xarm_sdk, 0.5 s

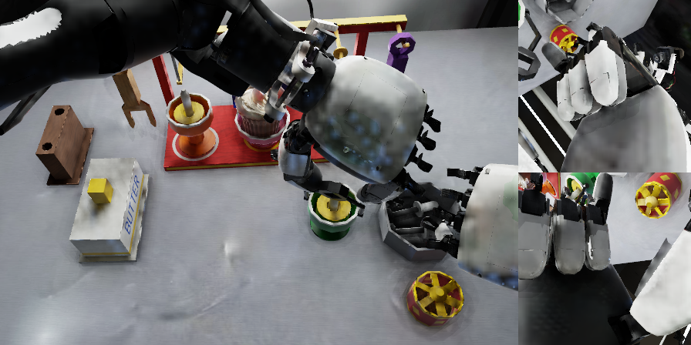R 349 -196 90, 3 -2 -100, -50 -86 0, 73, tips 40 124 70, 44 24 78, 27 74 5, 40 74 -9, 51 73 -27. L 411 -46 103, -42 16 -89, -36 -93 0, 37, tips 35 -104 70, 35 -41 72, 12 -75 5, 24 -76 -10, 38 -78 -26. Camera 168 25 491, 56 3 -82, -2 -100 -5
right.set_servo_cartesian([349.2, -196.3, 89.5, -179.9, -2.0, -30.3])
right.set_gripper_position(648)
right.move_thumb(40.3, 123.6, 70.3)
right.move_index(43.9, 24.4, 77.9)
right.move_middle(26.9, 74.4, 4.6)
right.move_ring(40.2, 74.3, -9.0)
right.move_little(51.3, 72.9, -27.1)
left.set_servo_cartesian([411.4, -46.0, 103.2, -179.8, 26.8, -20.9])
left.set_gripper_position(332)
left.move_thumb(34.7, -104.4, 70.4)
left.move_index(35.1, -41.2, 72.1)
left.move_middle(12.3, -74.6, 4.9)
left.move_ring(24.2, -76.5, -9.7)
left.move_little(38.0, -77.5, -25.9)

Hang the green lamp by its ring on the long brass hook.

right.set_servo_cartesian([349.4, -196.1, 89.5, -179.9, -2.0, -30.3])
right.set_gripper_position(635)
right.move_thumb(40.4, 123.0, 70.3)
right.move_index(44.0, 24.7, 77.9)
left.set_servo_cartesian([403.1, -39.1, 113.9, -180.3, -14.7, -22.0])
left.set_gripper_position(397)
left.move_thumb(34.8, -104.1, 70.3)
